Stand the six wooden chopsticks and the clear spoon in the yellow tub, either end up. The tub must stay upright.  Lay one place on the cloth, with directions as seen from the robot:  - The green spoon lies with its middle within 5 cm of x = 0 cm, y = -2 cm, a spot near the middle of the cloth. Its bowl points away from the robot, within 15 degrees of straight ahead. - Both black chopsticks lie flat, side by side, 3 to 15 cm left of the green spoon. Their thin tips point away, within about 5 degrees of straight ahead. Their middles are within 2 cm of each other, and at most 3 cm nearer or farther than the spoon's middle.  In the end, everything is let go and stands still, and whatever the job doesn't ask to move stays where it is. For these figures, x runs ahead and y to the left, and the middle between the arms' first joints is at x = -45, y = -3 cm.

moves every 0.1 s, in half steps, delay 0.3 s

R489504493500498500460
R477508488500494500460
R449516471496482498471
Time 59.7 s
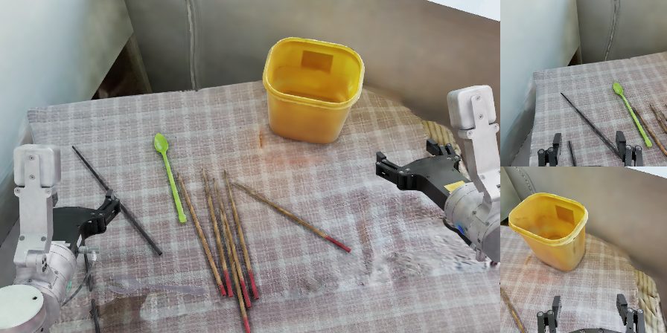C565 R554676341474558578596504529071e599667223 L440679324497558581600504501070e433671199

R426524459494472497490
R407530447494460495500e558474522
R399534442495450493500e568464543
R399538442495446489500
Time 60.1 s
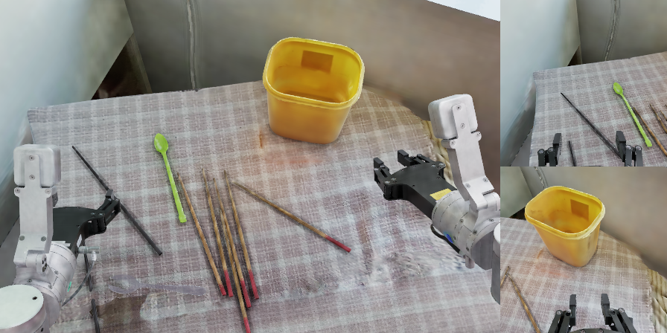C565 R544679336465559573591504540030e602666224 L440679324497558581600504501070e433671199

R399536444497448490500
R399534444497448490500
R399534446497448490500e509472589
R398532450499448490500e493474598
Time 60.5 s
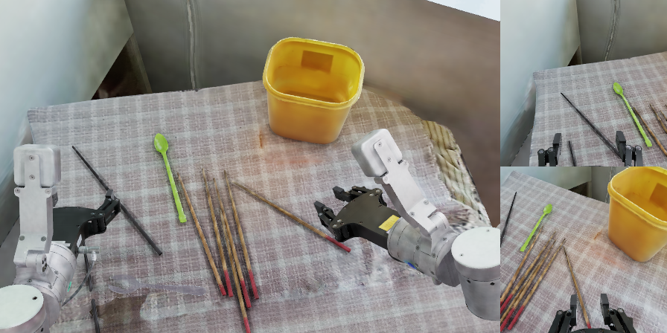C565 R521687322444564553570503571029e611661233 L440679324497558581600504501070e433671199

R398532450501446490500
R398532452503448490500
R398530454503450490500
R413528461501462494500
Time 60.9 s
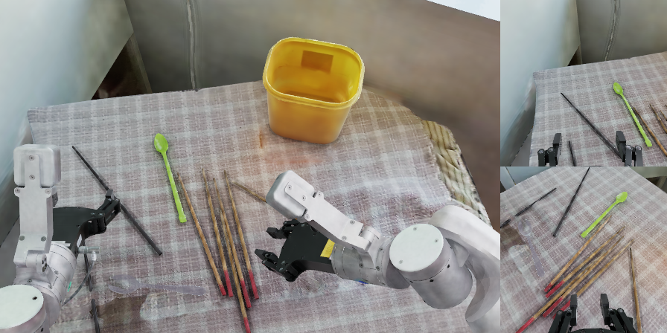C565 R502694311434569529543502590029e611657247 L440679324497558581600504501070e433671199

R428526473502474496500
R457524484502486498500
R479520492
R494514499
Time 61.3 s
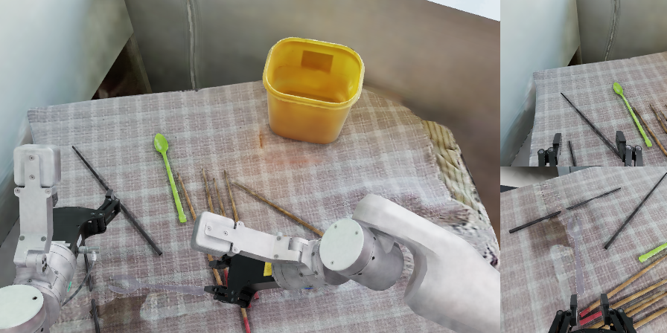C565 R484701301432573509513500599029e601654262 L440679324497558581600504501070e433671199

R498506498
hold
hold
hold
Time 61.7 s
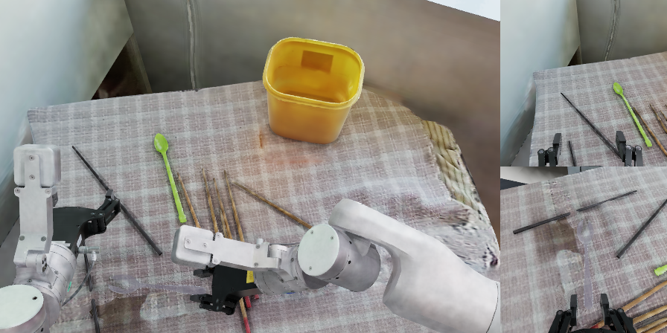C565 R480705299432573506509500600029e597655264 L440679324497558581600504501070e433671199

R496506500
R494510501
R492512501
R494508501
R494508499500498498500
R492510501
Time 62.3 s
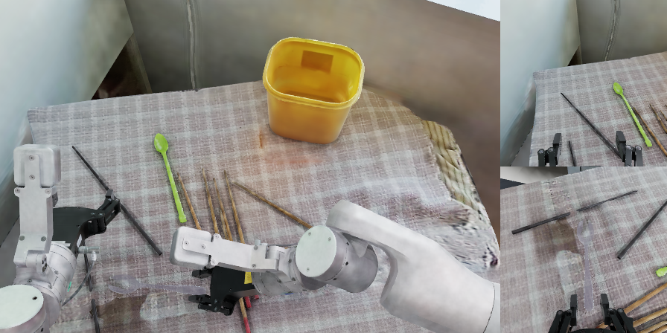C565 R479706299432573506509500600029e596655264 L440679324497558581600504501070e433671199

R490510501
R492508501
R496508502
R496512502
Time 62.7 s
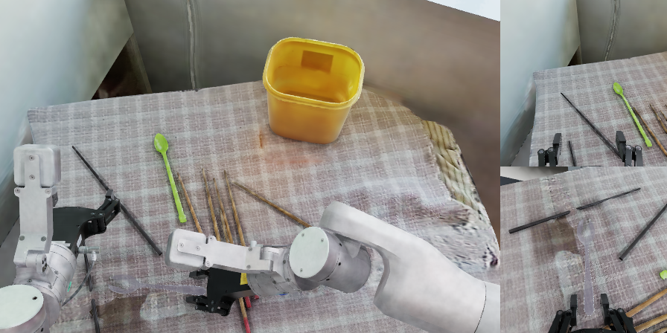C565 R478708299432573506508500600029e595656264 L440679324497558581600504501070e433671199

R496512500
R498512500
R500514500
R500510500
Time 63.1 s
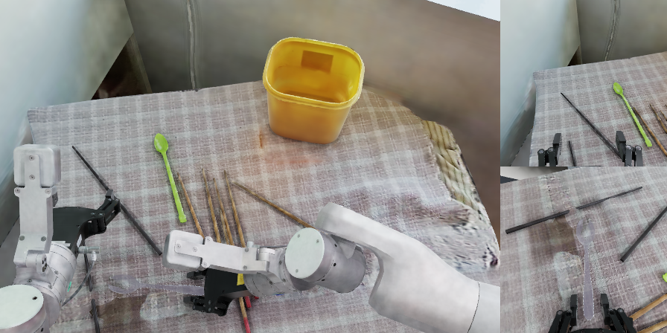C565 R477710300432573506508500600029e594656264 L440679324497558581600504501070e433671199

R500510498
R502516498
R504516498
R500500500500500500500
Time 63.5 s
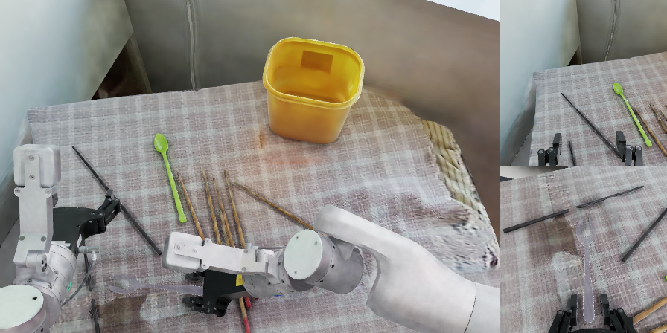C565 R476711300432573506508499600029e593656264 L440679324497558581600504501070e433671199

hold
hold
hold
R502504500500500500471
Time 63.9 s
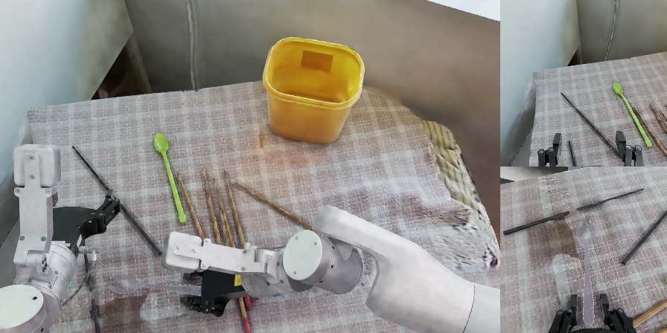C565 R476711300431572506507499600029e593656264 L440679324497558581600504501070e433671199

R500504500500500500471
R500502500500500500484
R502502500500500500489
R505490507502496500489
R509478513504494498489
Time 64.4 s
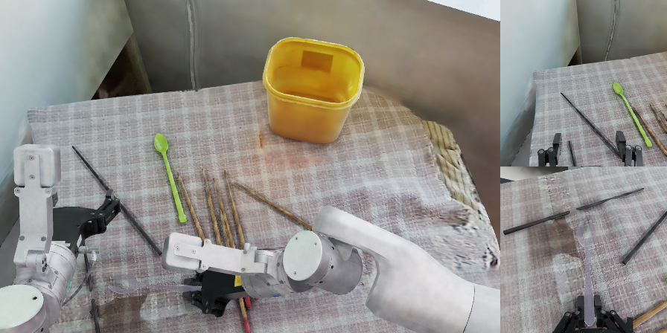C565 R476711300431572506507499600012e593656264 L440679324497558581600504501070e433671199

R519448536512486497490
R527424551520480496490
R545406579529478493490
R554400590531478489490
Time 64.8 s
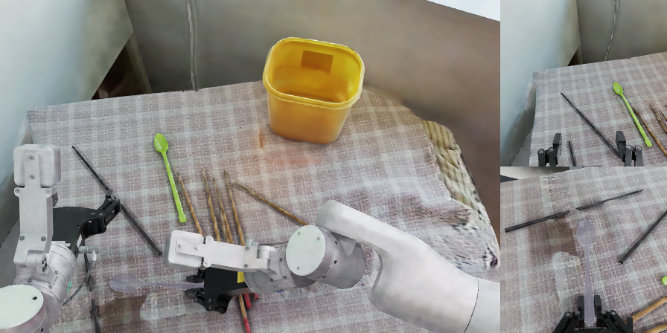C565 R478708301432573503501497600012e595652268 L440679324497558581600504501070e433671199

R560400602533482487490
R562402602536484485490
R564408603536486483490
R565408601534488483490
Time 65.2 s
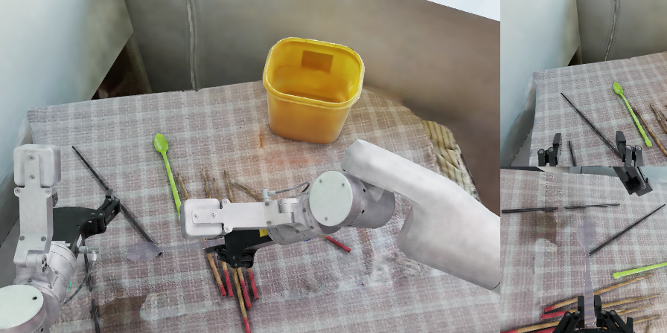C565 R486692315435576507487480597012e600641276 L440679324497558581600504501070e433671199

R569410601532490481490
R571412601532490479490
R570414603534492477490
R572416603535492475490
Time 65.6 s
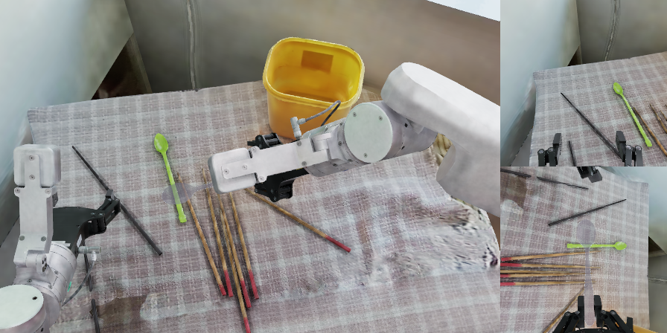C565 R499675334444581518473461588012e605625283 L440679324497558581600504501070e433671199

R575420600535492471490
R579422602535492469490
R573438597536488465490
R571452595536486461490
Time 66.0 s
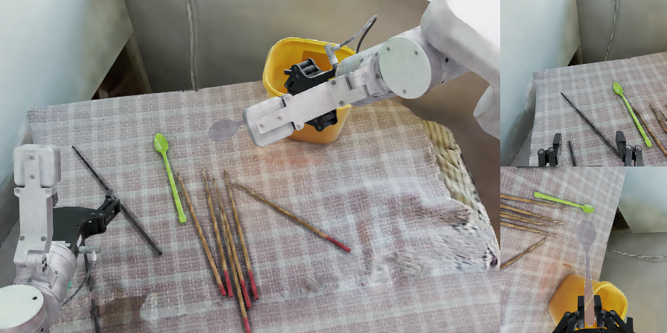C565 R516658356459583537456446572012e607611286 L440679324497558581600504501070e433671199

R544474565525486468490
R522488540514490477490
R506496519507494489490
R502496504e498486502
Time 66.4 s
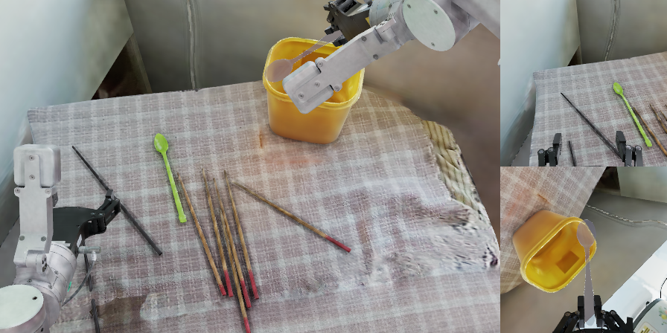C565 R529649374475581553436445554012e606603288 L440679324497558581600504501070e433671199

Re500488500
R500494502
R500496502
hold
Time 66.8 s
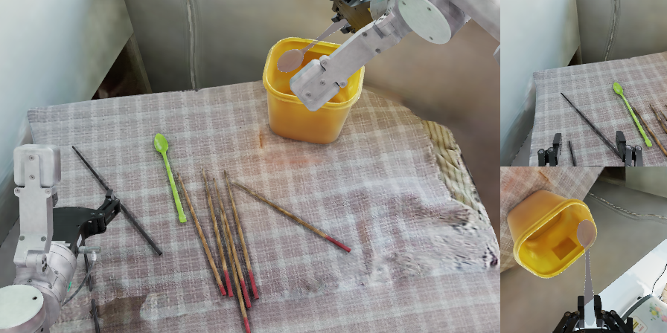C565 R530649376478581555432447551012e605600289 L440679324497558581600504501070e433671199

hold
R505502515505494490490
R509508527510488481490
R491548531512472459490
R471586533512458441490
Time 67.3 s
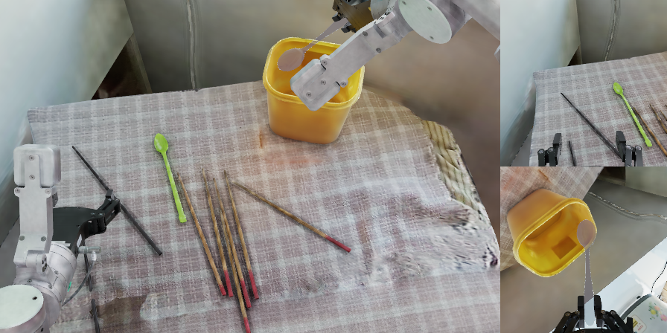C565 R531649377479581555431447550012e604600289 L440679324497558581600504501070e433671199

R448606517508456442490
R439606506505460452490
R446592499504466462490
R458576496503472470490
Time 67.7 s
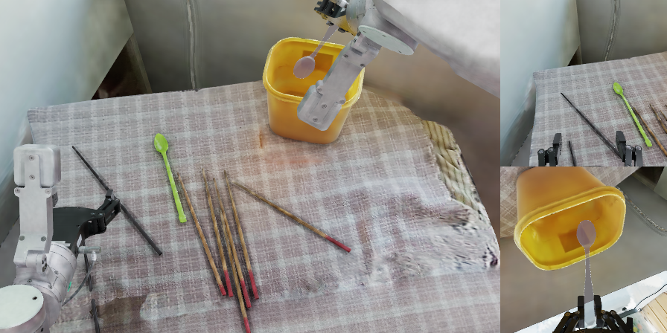C565 R527663384493580560406474524012e592600293 L440679324497558581600504501070e433671199

R472550497502482480490
R482532496501490488490
R492514499501494494490
R498506498
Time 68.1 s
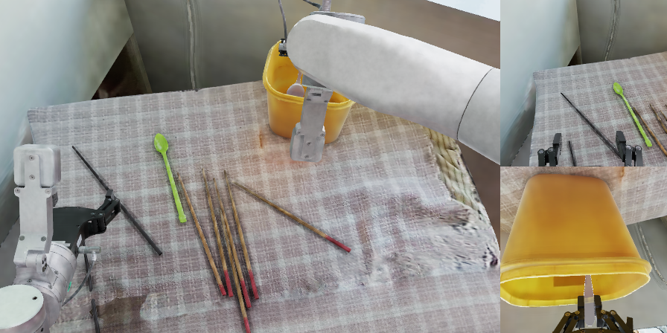C565 R520677385499579561400494505012e580604295 L440679324497558581600504501070e433671199

R500502500
hold
hold
hold
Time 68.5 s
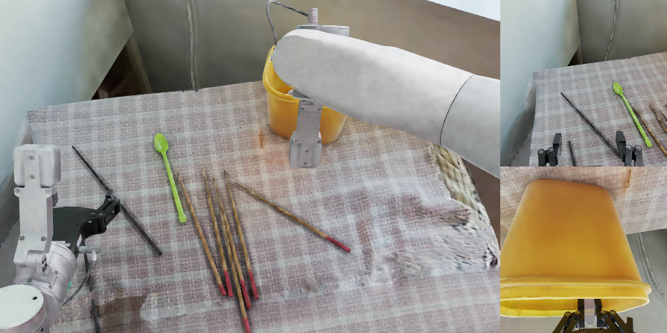C565 R518680384500579561400498502012e577605296 L440679324497558581600504501070e433671199

hold
R498502500498500500514
R500502500500500500512
R501492490497506510509
R502484480492510519500
R510460461486522541500
R514442441478532558500
R525440424471540570500
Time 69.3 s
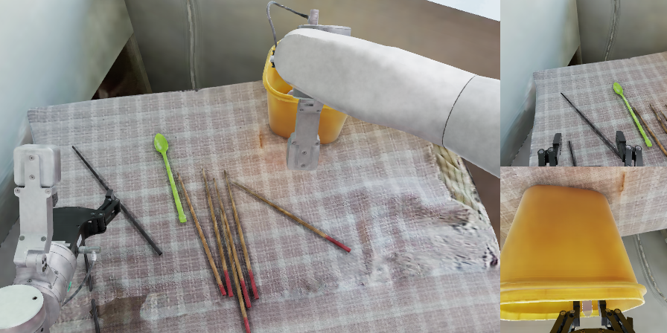C565 R518679382496581559400492505023e582605295 L440679324497558581600504501070e433671199

R531448411466548577500
R537488403458554576500
R539522403455556574500
R542564402451558566500
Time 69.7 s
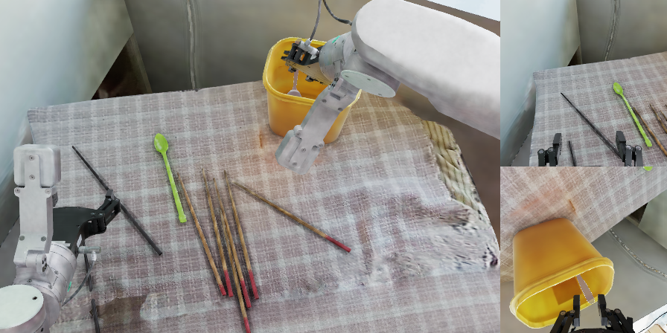C565 R519668366469583546422450538023e602607288 L440679324497558581600504501070e433671199

R542586400448560559500
R542602398447560549500
R542606402446560543500
R536604401446562537500e538552415
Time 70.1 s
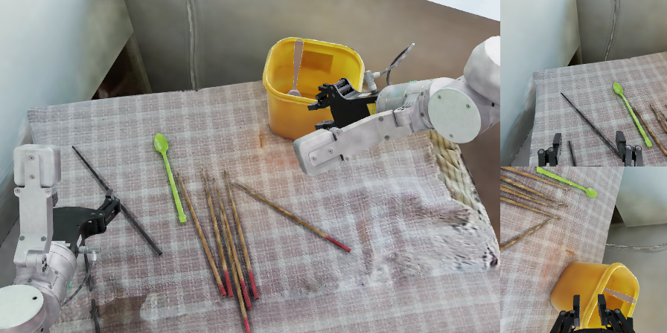C565 R524675347445574538478443579023e622618273 L440679324497558581600504501070e433671199

R536604401447562531500e530548419
R525588408453550526500
R524574422460542516500
R515544449475528510500
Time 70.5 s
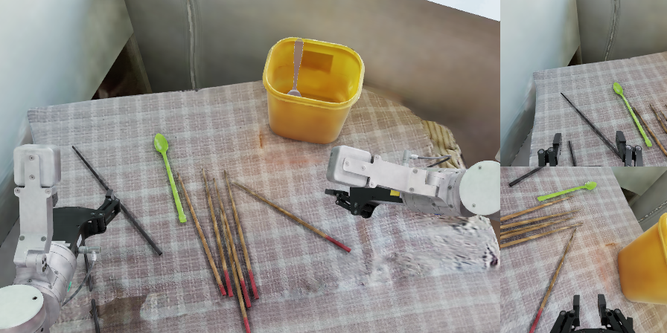C565 R530691332440570538526472593023e630626260 L440679324497558581600504501070e433671199

R509528467483516504500
R505512486494508501500
R502502496
hold
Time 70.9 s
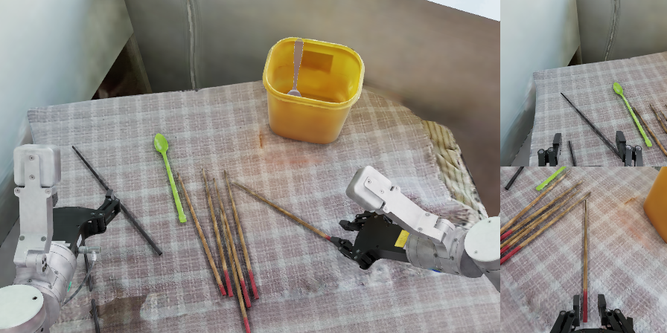C565 R534704319442573536553500585023e633631250 L440679324497558581600504501070e433671199

hold
hold
hold
hold
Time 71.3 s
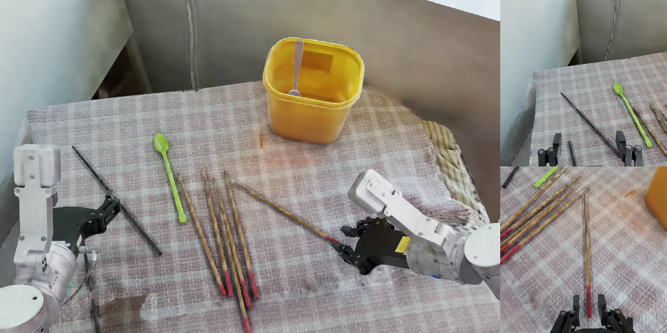C565 R534705318442573537554500584023e633632250 L440679324497558581600504501070e433671199

hold
R487510509
R474522518
R472528515
R477528510
R487524505
R492516501
R496508500
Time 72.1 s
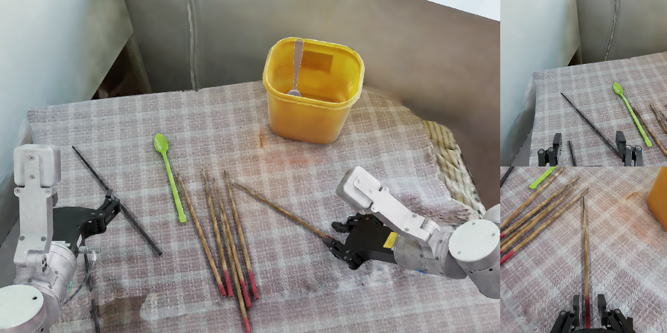C565 R530709321443573537554499584023e629636252 L440679324497558581600504501070e433671199

R498504498
R498502498
R498502498
R498504498
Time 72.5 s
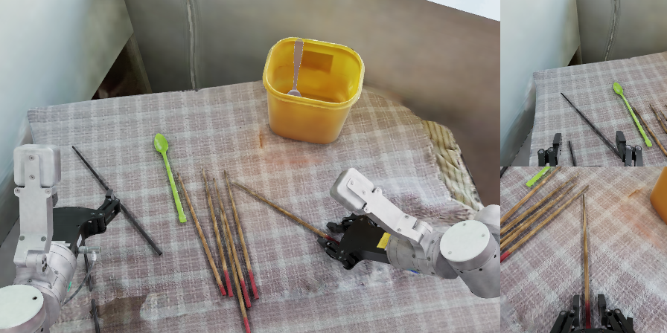C565 R529711322443573537554500584023e628637253 L440679324497558581600504501070e433671199

R498504498
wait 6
R500502498498500500477
R500504498498500500477
R500504500500500500488
hold
R504490504502496498500
R505476509506492499500
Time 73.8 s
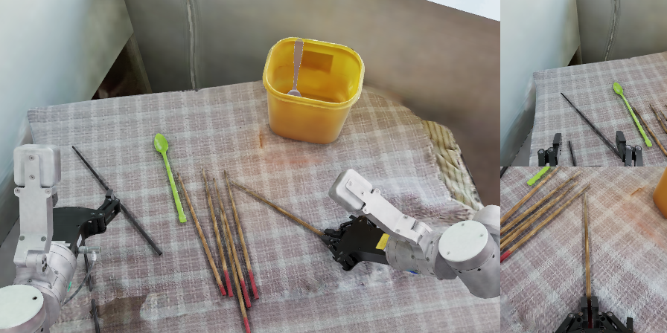C565 R529712321442573537554500584005e628637253 L440679324497558581600504501070e433671199

R510442523513482495496
R513416533517474492496
R519388548523470488496
R523376552525468486496
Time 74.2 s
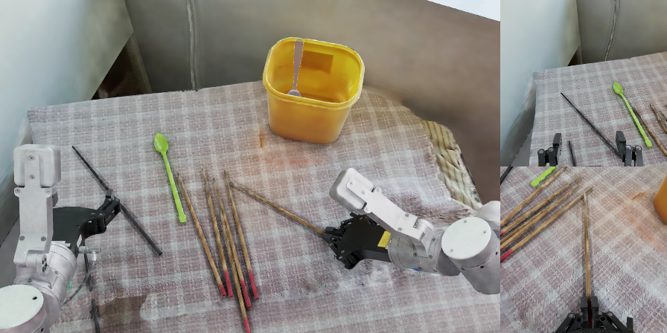C565 R530708321441573534547497588005e629634254 L440679324497558581600504501070e433671199

R526372559528470485496
R530372561530472483496
R538378568530474481496
R543384574532478479496
